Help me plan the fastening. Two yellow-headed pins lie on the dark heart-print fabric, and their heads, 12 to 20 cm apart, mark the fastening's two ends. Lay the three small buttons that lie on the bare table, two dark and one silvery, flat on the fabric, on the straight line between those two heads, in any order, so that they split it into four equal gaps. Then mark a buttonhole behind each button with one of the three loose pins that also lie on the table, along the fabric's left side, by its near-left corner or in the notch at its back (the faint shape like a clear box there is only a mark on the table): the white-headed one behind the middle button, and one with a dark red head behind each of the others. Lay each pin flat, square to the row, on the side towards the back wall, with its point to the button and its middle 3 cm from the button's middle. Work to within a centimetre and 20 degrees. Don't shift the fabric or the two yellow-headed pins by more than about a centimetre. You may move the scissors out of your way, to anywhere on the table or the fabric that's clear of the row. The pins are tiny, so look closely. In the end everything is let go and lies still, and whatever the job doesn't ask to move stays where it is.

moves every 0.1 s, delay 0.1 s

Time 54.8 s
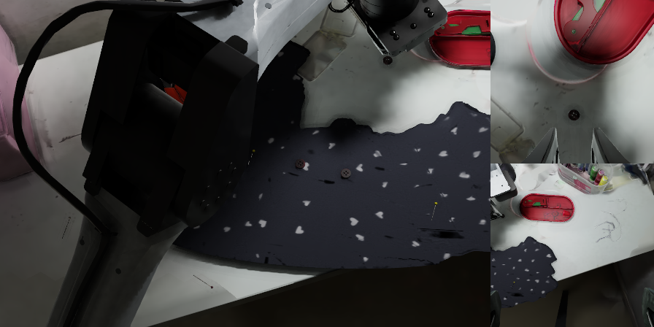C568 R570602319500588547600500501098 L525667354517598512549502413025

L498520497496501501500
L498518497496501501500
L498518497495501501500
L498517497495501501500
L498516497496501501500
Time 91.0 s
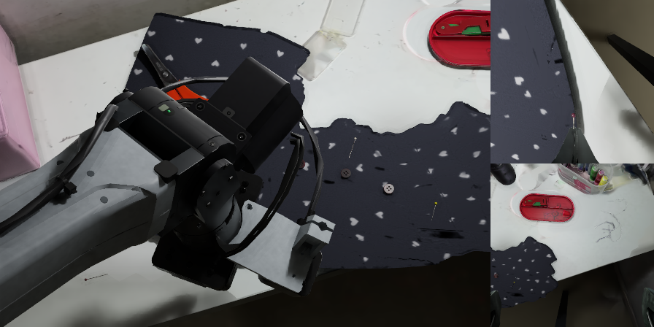C568 R570602319500588547600500501098 L480664296501600502468502405000

L522496511497470502500
L522497512498469501500
L523498513498469501500
L523500513498469502500
L524501513498469502500
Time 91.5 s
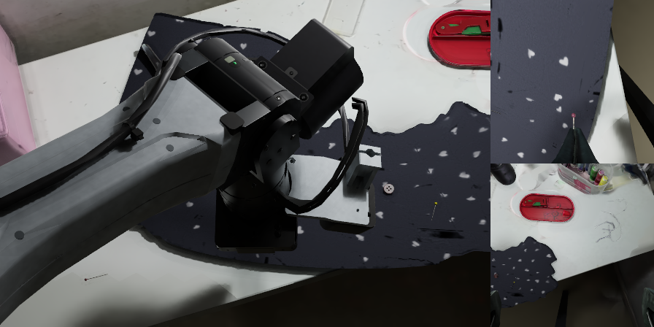C568 R570602319500588547600500501098 L489661301501600501498501400000

L525502514498469502500
L524503514498469502500
L524504515498470502500
L524505515498470502500
L524506515498470502500
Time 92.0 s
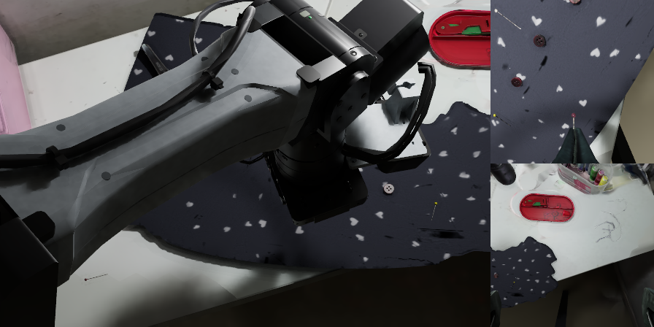C568 R570602319500588547600500501098 L502659307501600500536500407000

L524506514498470502500
L523508514498470503500
L523509514498470503500
L523511515498469503500
L523513515498469503500
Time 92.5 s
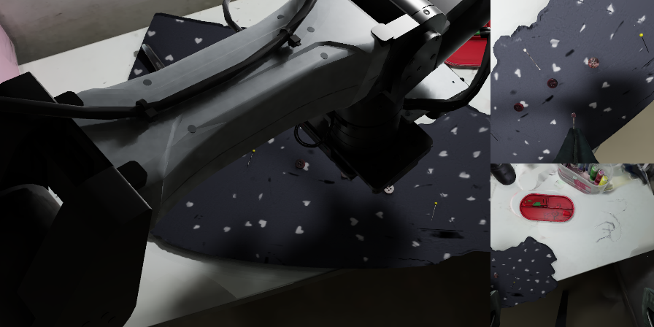C568 R570602319500588547600500501098 L513659313502600500566499424000

L522516515499470503500
L521519514499470503500
L515522510498470504500
L510525508498470504500
L503527505499478504500
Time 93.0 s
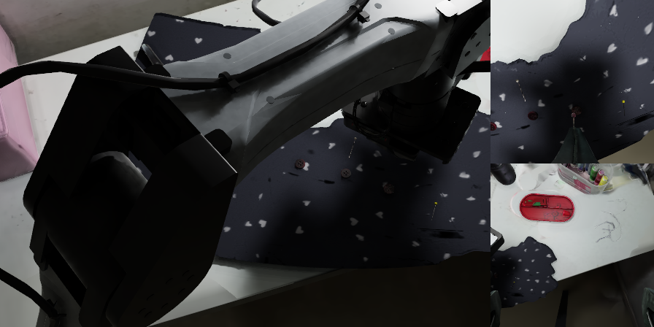C568 R570602319500588547600500501098 L523662319502600500588498452000

L499528503499486503500
L498527503500493503500
L497528502500496503500
L496528502500498504500
L496528502500498504500
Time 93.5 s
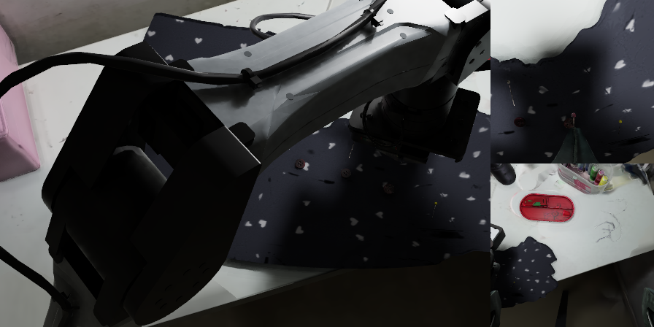C568 R570602319500588547600500501098 L524666319502600499594498465000

L496528502500499504500
L495529501500499504500
L495527501500500504500
L495524501500500504500
L496520502500500504500
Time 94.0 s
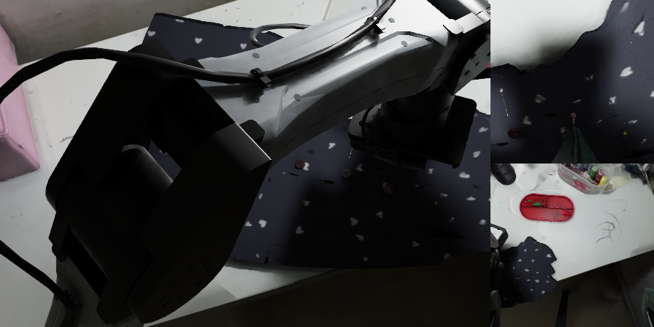C568 R570602319500588547600500501098 L524669319502600499594498466000

L495519501499500504500
L495519501499500504500
L495518501499500504500
L495516501500500504500
L495510500
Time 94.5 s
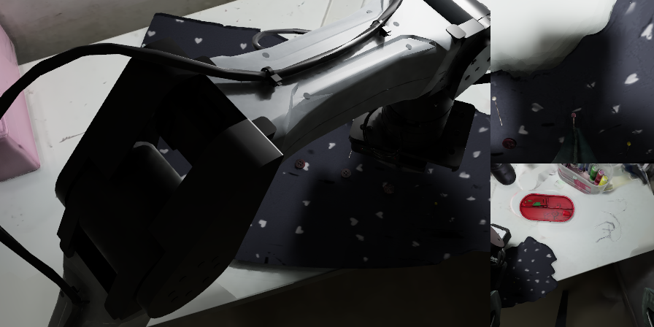C568 R570602319500588547600500501098 L524673319500600498594499466000

L497503502
L498499502
L499499502
L499499501
L500499501
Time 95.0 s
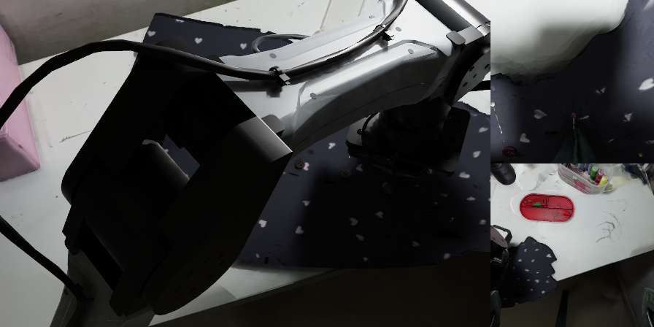C568 R570602319500588547600500501098 L523675319498600498594501466000

hold
hold
hold
L500499499499500500521
L500499500499500500521
